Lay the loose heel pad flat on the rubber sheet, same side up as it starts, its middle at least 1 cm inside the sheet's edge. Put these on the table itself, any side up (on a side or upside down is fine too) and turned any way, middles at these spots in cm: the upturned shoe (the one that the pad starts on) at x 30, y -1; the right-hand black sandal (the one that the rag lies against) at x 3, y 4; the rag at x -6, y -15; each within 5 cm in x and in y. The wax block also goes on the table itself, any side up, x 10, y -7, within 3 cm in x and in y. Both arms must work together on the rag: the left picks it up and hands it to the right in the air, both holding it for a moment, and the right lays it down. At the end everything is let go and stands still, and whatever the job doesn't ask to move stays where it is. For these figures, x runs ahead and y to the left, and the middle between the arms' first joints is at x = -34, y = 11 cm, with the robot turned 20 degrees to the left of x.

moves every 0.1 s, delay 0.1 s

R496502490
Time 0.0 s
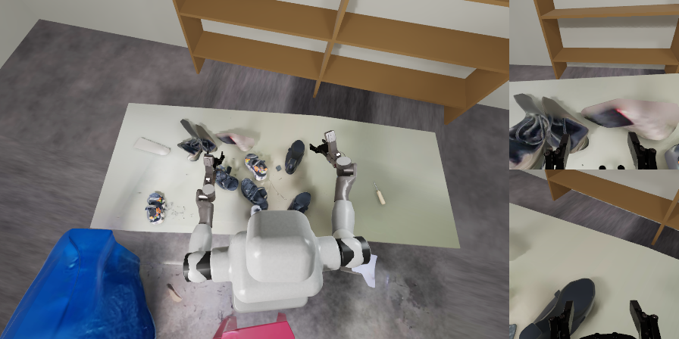C570 R583809404470557577593501536070e590768273 L442810391506528596600504493071e438771249

R492504480499499499500
R488507470496498498480
R486508466495497497480
R485507468495496497487
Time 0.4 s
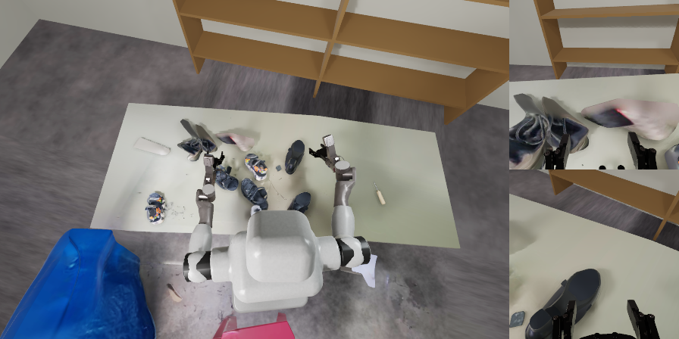C570 R580810394470560574593500538053e590769265 L442810391506528596600504493071e438771249

R485508467495495497489
R485507465494495497490
R486508463493495496493
R491505477496497497500
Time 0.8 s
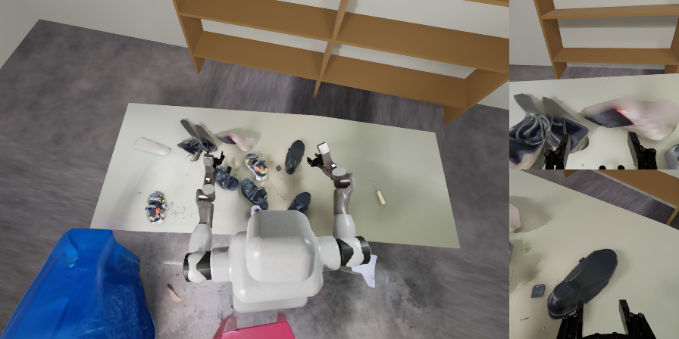C570 R574813381468567567590500543042e592769257 L442810391506528596600504493071e438771249

R491504478496497497500
R489506471494496496500
R485507465493494495500
R491505477496496497500
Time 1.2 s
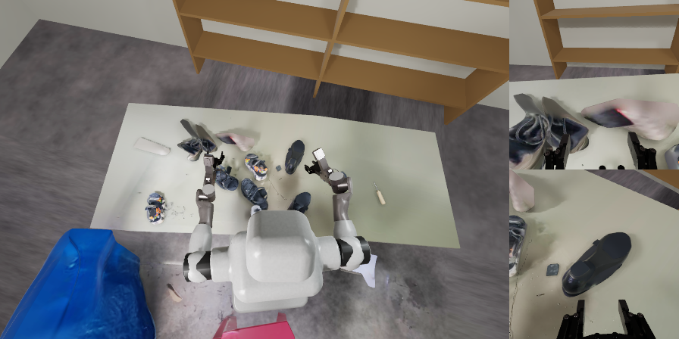C570 R571815370469574560588498548042e594768250 L442810391506528596600504493071e438771249

R491504477496496497500
R489506470494495496500
R485507464493494495500
R491505477496496497500
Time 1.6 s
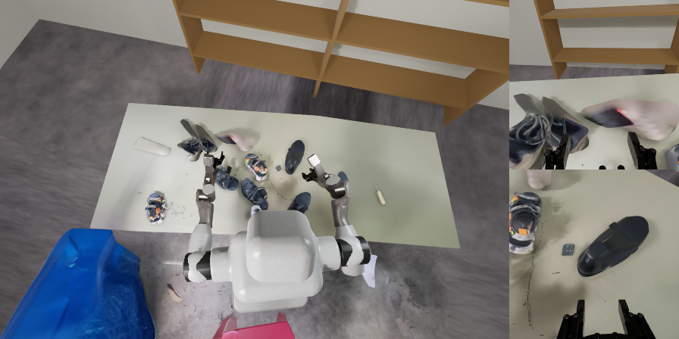C570 R567817359469579552585498553042e597767245 L442810391506528596600504493071e438771249

R490504477496496497500
R489505471494496496500
R485507465492494496500
R491505478495496497500
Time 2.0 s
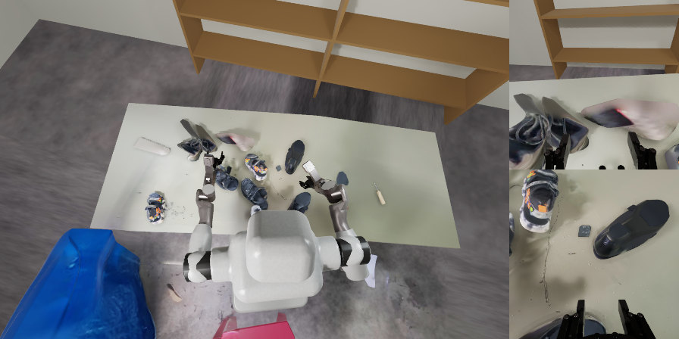C570 R562819349470585544581498558042e599765241 L442810391506528596600504493071e438771249

R491504478496496497500
R489505470495496496500
R485507463493495496500
R490504477496496498500
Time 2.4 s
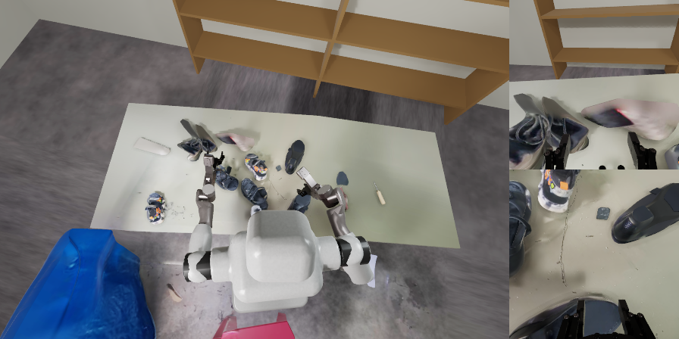C570 R559820340472588538579498562042e602763238 L442810391506528596600504493071e438771249

R490504478496496498500
R489505471495496496500e497498489
R486506466495496496500e496498487
R484506466495497498500
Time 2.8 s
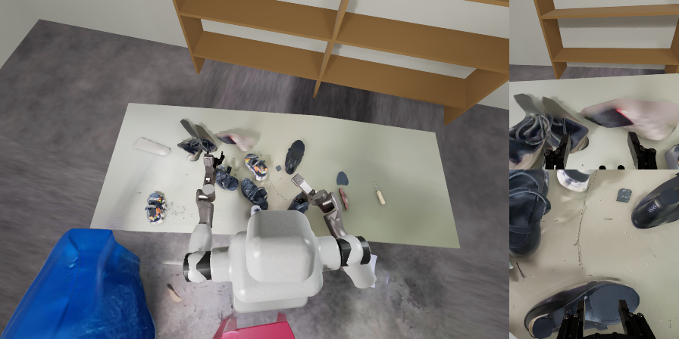C570 R556822329475592531575498566042e603762235 L442810391506528596600504493071e438771249

R485507467495496498500
R489505475496497499500
R492505479e491497483
R493505481e486497479
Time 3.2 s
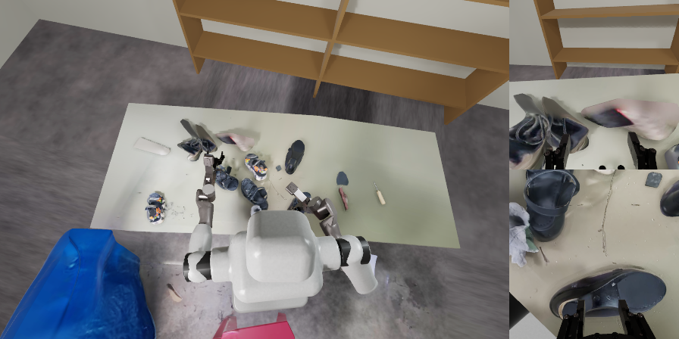C570 R551825318477594525572499569042e602760230 L442810391506528596600504493071e438771249

R490505481
R495503488
R495503490
R495503491
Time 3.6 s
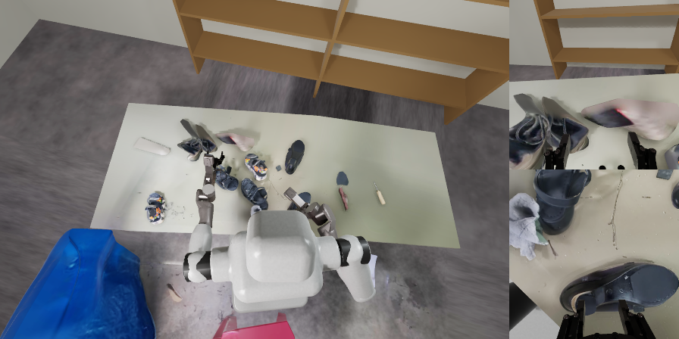C570 R549826313476594524573500569042e598759224 L442810391506528596600504493071e438771249

R495503491e486499487
R496503492e485499487
R496502494
R498503496
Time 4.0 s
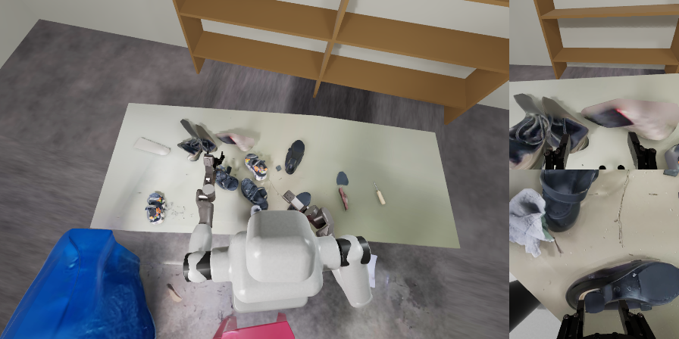C570 R548827309476594524572500569042e595758220 L442810391506528596600504493071e438771249

R498505497
R499505497e488500493
R499503498e489500494
hold
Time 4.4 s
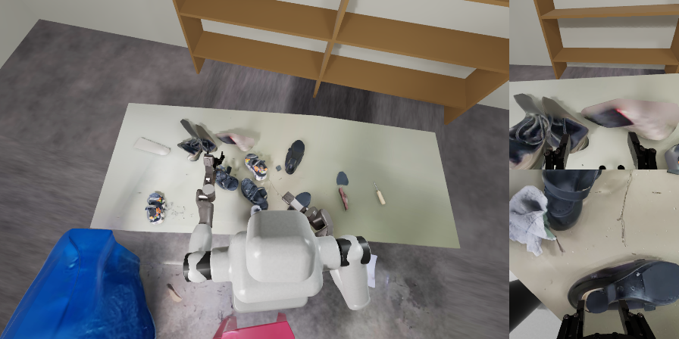C570 R547829309476594525572500569042e593758218 L442810391506528596600504493071e438771249

hold
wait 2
R500508500500498500500
R500515500500497500500
R501516500
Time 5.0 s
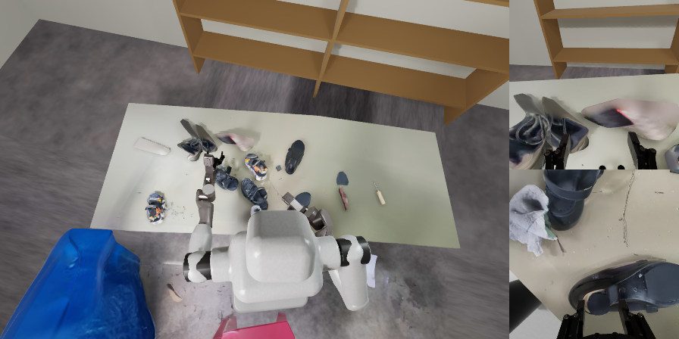C570 R547831308476594524571500570042e591758218 L442810391506528596600504493071e438771249

R500513501500499500500
R499509501
R499507501e489502498
R499503501500500500481e490501497
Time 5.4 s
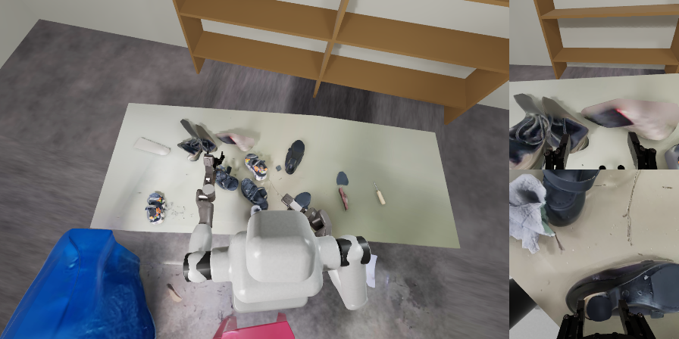C570 R547836308475594524570500572042e590759218 L442810391506528596600504493071e438771249

R500502500500501500481
R503502501500500499488
R503501501501500499494
R503501501501500499494
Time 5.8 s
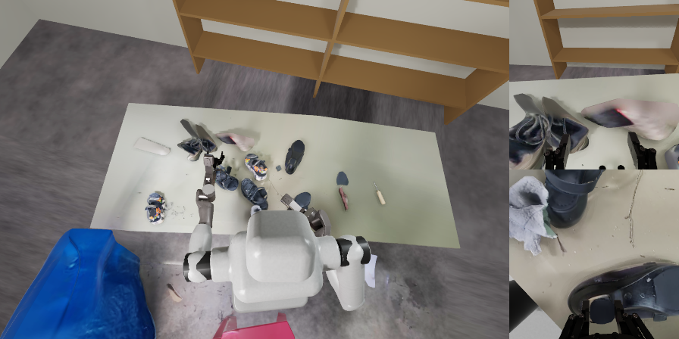C570 R546836308474594523570501572030e588759218 L442810391506528596600504493071e438771249

R503501501500500499494
R503496501500501499504
R503491501
R501485501
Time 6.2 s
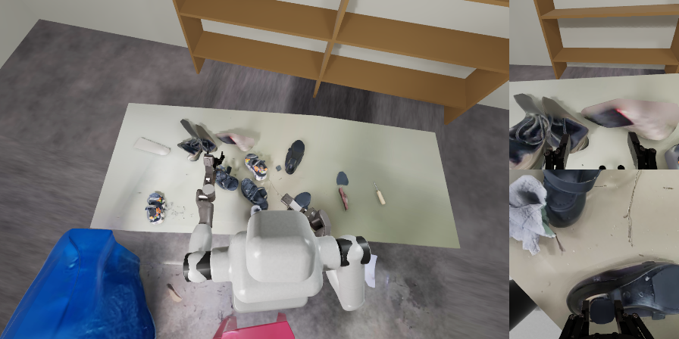C570 R547835308475594524570500571030e588759218 L442810391506528596600504493071e438771249

R500481500
R499487500
R498495500e497500498
R498500498e495500498
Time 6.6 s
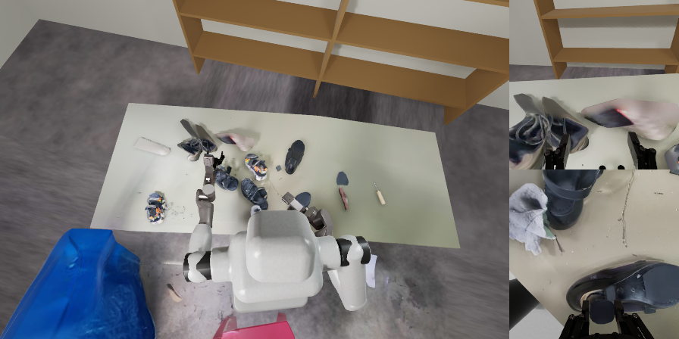C570 R548830309476594524570500571030e590759217 L442810391506528596600504493071e438771249

R498499499
hold
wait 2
R509498506
R518496513
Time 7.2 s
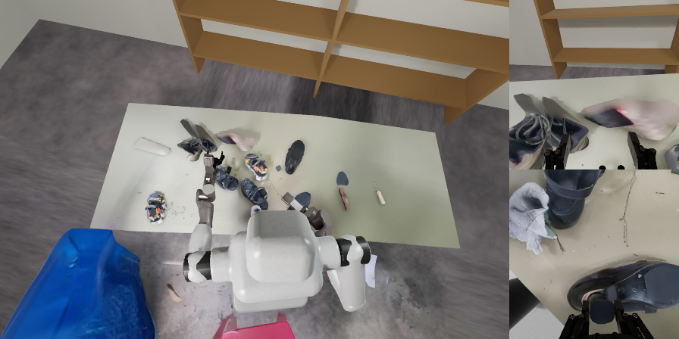C570 R548830309475594524570501571030e589759218 L442810391506528596600504493071e438771249

R529496521501502499500
R532497523
R533497523500503499500
R534499524501503499500e504507515
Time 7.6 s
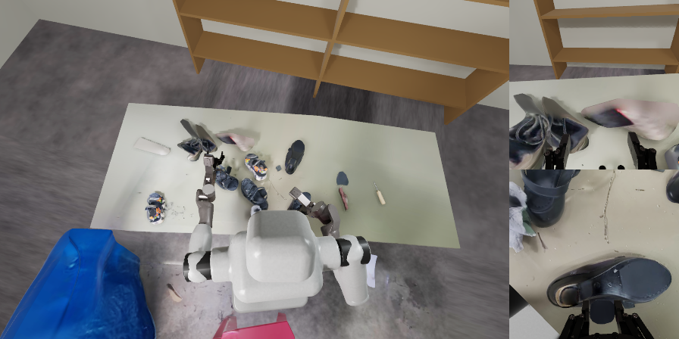C570 R557829315475594524572501570030e593760222 L442810391506528596600504493071e438771249

R533501524501503499500e503507515
R533502524500504499500
R523500518
R524502518501502500500
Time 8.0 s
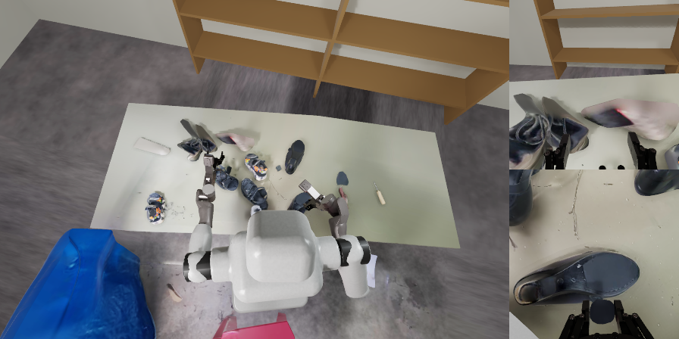C570 R570829325478594525575500566030e596762229 L442810391506528596600504493071e438771249

R527505519500503500500
R534507522500504499500
R522504517
R523505516501503500500e512499514
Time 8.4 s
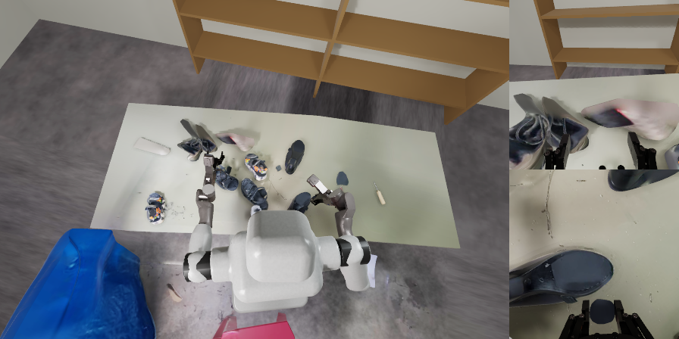C570 R579831331478594526577500564030e598763234 L442810391506528596600504493071e438771249

R526507519500503500500e514499517
R534510522500504498500
R522506517
R522506516500503500500
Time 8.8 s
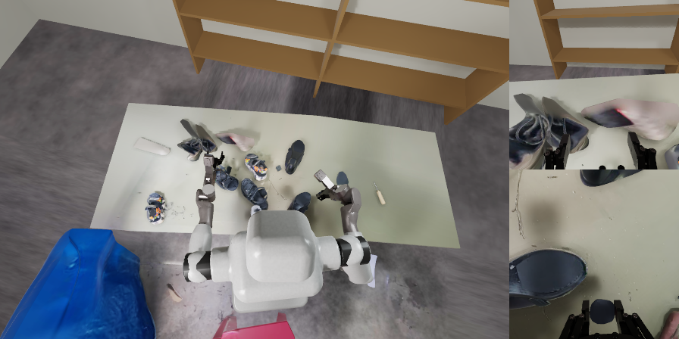C570 R589834338479594527580500560030e602764241 L442810391506528596600504493071e438771249

R527508519500503500500
R533509522500504500500e513498522
R522506516500503500490e512497516
R523506516500502499504
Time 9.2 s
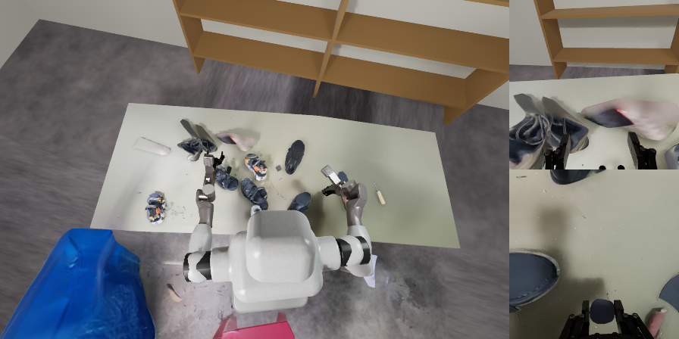C570 R598837344480594528582501557030e604764247 L442810391506528596600504493071e438771249

R524508519500502500500
R531509522500503499500
R522506516
R521506516501502500500
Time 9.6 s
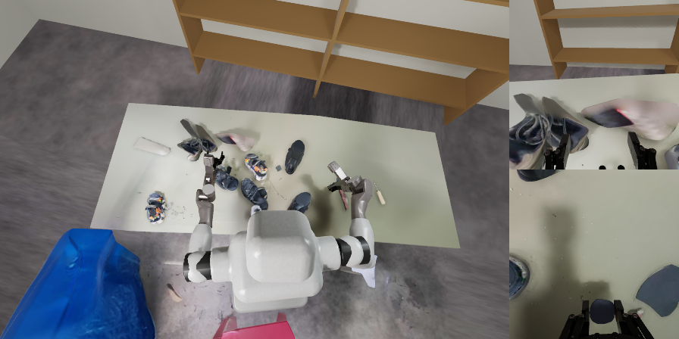C570 R609841352482594528584500554030e606763255 L442810391506528596600504493071e438771249

R525509518501502500500
R527509519500503500500
R527509520
R527511521500502500500
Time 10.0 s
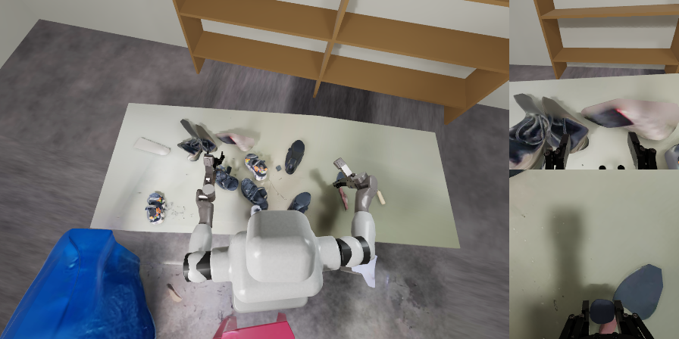C570 R617844357482594529585501552030e607762263 L442810391506528596600504493071e438771249

R520508515
R516509512
R518513513
R516515510
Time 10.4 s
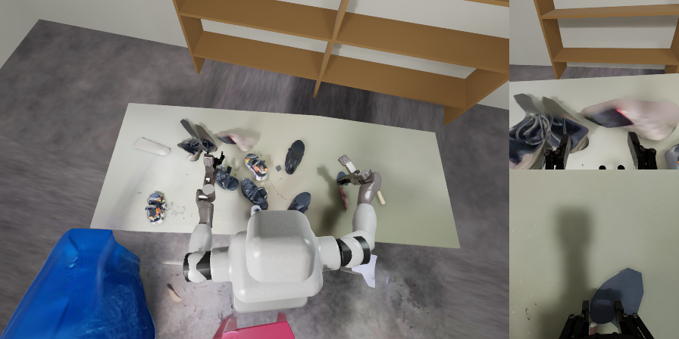C570 R626850364482594529586501551030e608760273 L442810391506528596600504493071e438771249

R510514509500501499490
R505511504500500499504
R500509502
R498505501500500500514
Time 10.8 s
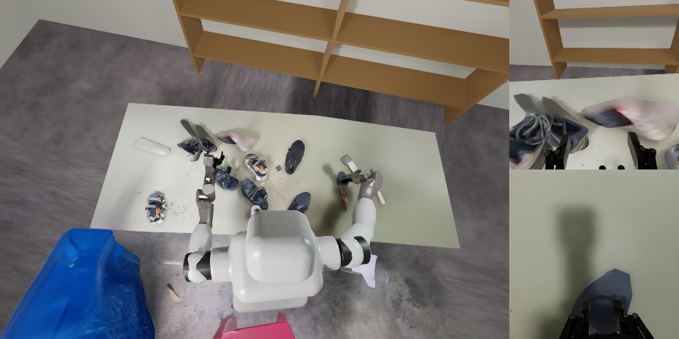C570 R629854366483594530586500550030e607758280 L442810391506528596600504493071e438771249

R498502500500500500512
R499501500500500500509
hold
hold
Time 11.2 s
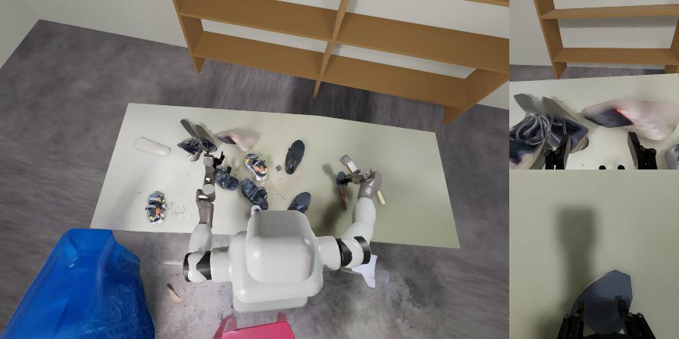C570 R629855366483594530586500550041e607758280 L442810391506528596600504493071e438771249

hold
R499494501
R499488501
R500481500
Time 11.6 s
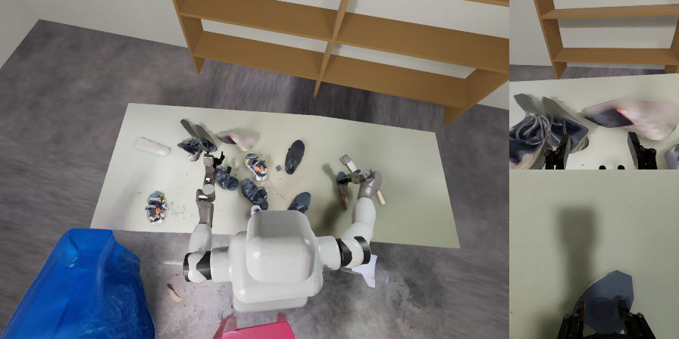C570 R628854366483594530586500550041e607758280 L442810391506528596600504493071e438771249

R503478499
R504486500
R503495500
R502500498
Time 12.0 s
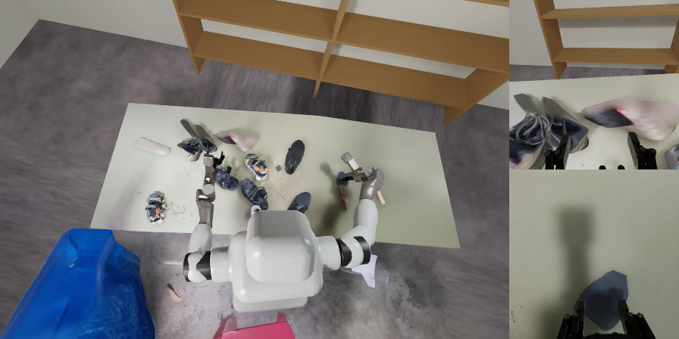C570 R628847366483594530586500550041e609758276 L442810391506528596600504493071e438771249

R502500499
hold
hold
hold
hold
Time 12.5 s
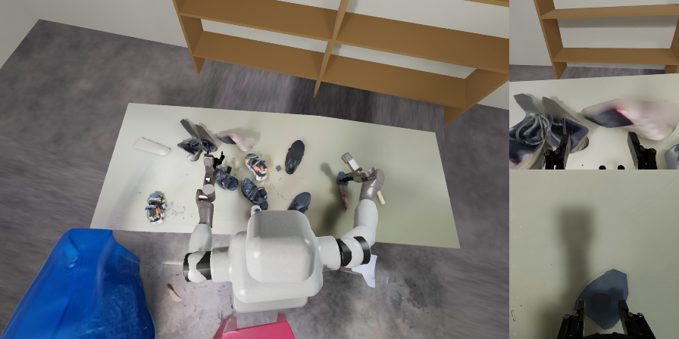C570 R628848366483594530586500550041e609758276 L442810391506528596600504493071e438771249

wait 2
R491497494500497500500
R481495488500495499500
R475496482499488497515
R470497479499483497515
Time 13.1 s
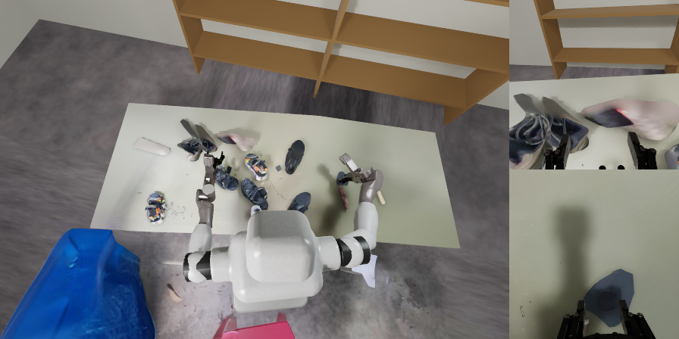C570 R623845363482594528582499557046e610759270 L442810391506528596600504493071e438771249

R472497479499480496509
R475496479499480495500
R476497481499481495500
R476497482500481496500
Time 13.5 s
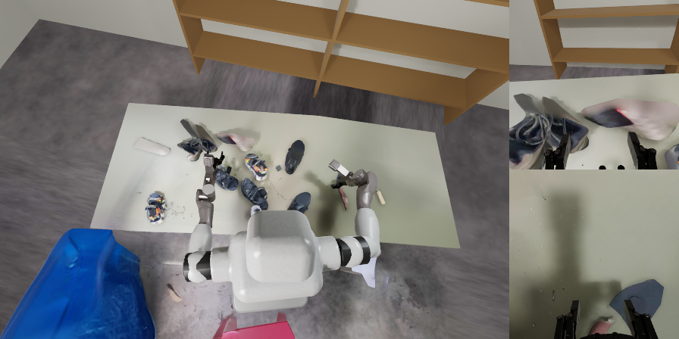C570 R612843355480595523564495577055e613759263 L442810391506528596600504493071e438771249

R477497482500481496500e516489489
R478497482499481495500e518487492
R480497482499480495500
R478497483499480496500
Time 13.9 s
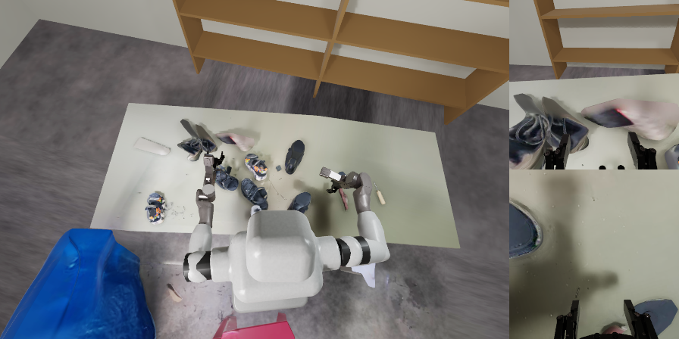C570 R604842350480596518545492589055e617756260 L442810391506528596600504493071e438771249

R479497484499480495500
R479496485500480495500
R479496485500481496500e514486501
R479497484499481496500e515485504
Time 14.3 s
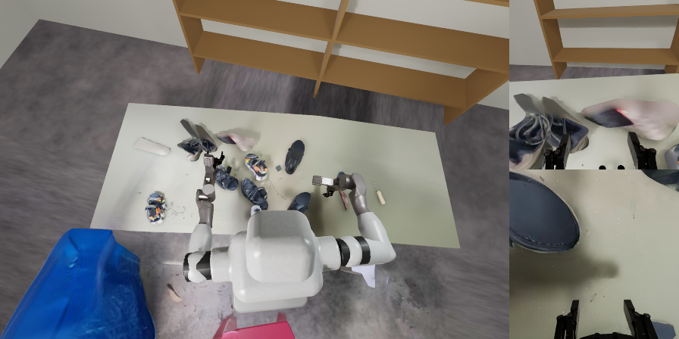C570 R596840344482598513519490598055e621753259 L442810391506528596600504493071e438771249

R480496484499480496500
R479495486500480496500
R479495486500481496500
R478496485500481496500e508489509
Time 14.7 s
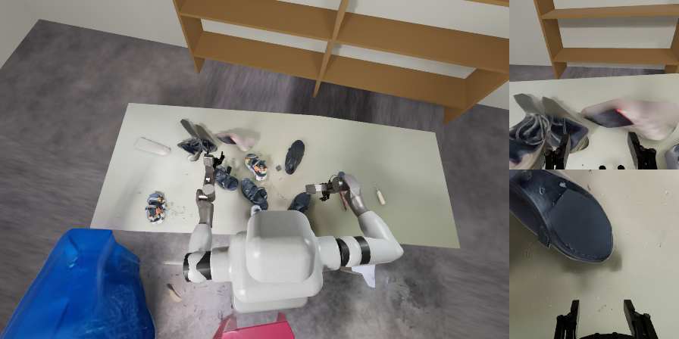C570 R589838338485599508491491599055e625748260 L442810391506528596600504493071e438771249

R478495486500481496500e509488511
R478495486500480496500
R477495486500480496500
R476495485499481496500
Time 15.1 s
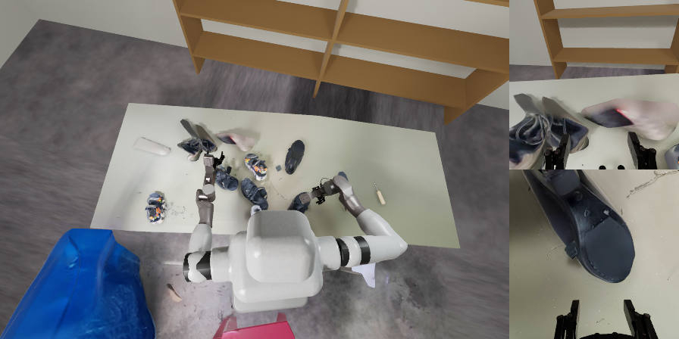C570 R581837332489599504465493593055e627745264 L442810391506528596600504493071e438771249

R475494485500481496500e502495514
R473494485500480497500e502494515
R475494484500480496500
R474494485500481496500
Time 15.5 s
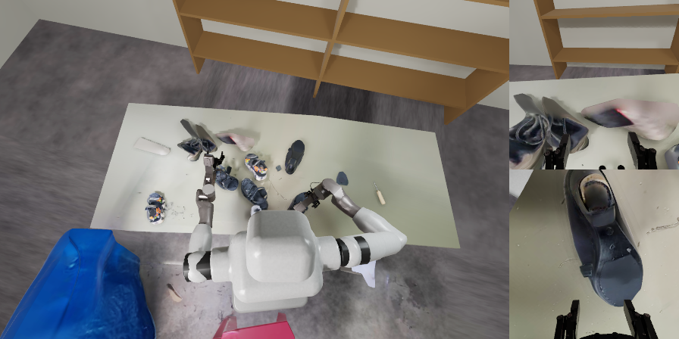C570 R572835326495600501441497581055e627744268 L442810391506528596600504493071e438771249

R468494482500481497500
R468494482500481498500e495501517
R477496487500488500500e499495517
R483496492500495500500
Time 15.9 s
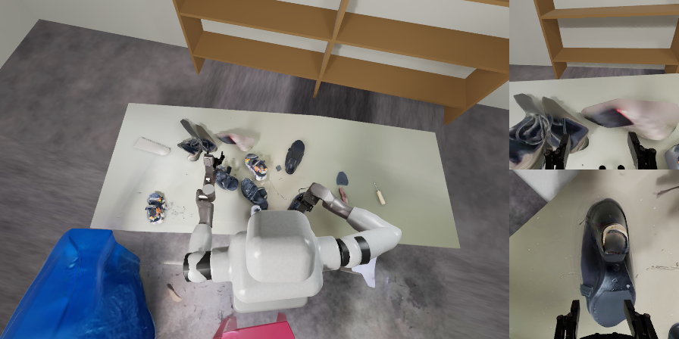C570 R561833319499600500423500564055e625746272 L442810391506528596600504493071e438771249

R485496492
R481497489500498500500
R486498492e499496512
R488499493e500493514
